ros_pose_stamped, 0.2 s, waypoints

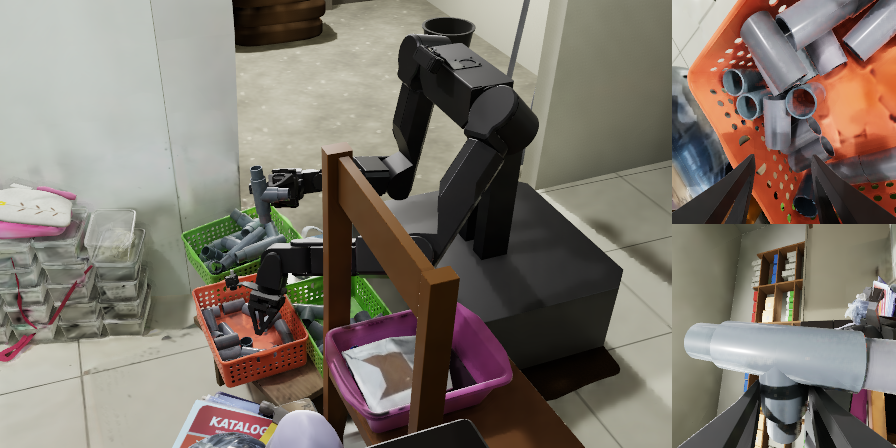R 475 -54 288, 56 75 35, 7 38 -92, 36. L 587 214 106, 32 27 -91, -46 -79 -40, 44. Camera 859 1489 1279, -28 -78 -56, -94 34 0
right_pose: {position: {x: 0.4748, y: -0.0540, z: 0.2876}, orientation: {x: -0.522, y: 0.228, z: -0.191, w: 0.799}}
right_gripper: {position: 0.0361}
left_pose: {position: {x: 0.5873, y: 0.2138, z: 0.1059}, orientation: {x: -0.939, y: 0.269, z: -0.120, w: 0.176}}
left_gripper: {position: 0.0441}

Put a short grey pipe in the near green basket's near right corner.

right_pose: {position: {x: 0.4748, y: -0.0540, z: 0.2875}, orientation: {x: -0.520, y: 0.223, z: -0.193, w: 0.801}}
right_gripper: {position: 0.0005}
left_pose: {position: {x: 0.5882, y: 0.2245, z: 0.1016}, orientation: {x: -0.940, y: 0.267, z: -0.111, w: 0.184}}
left_gripper: {position: 0.0457}
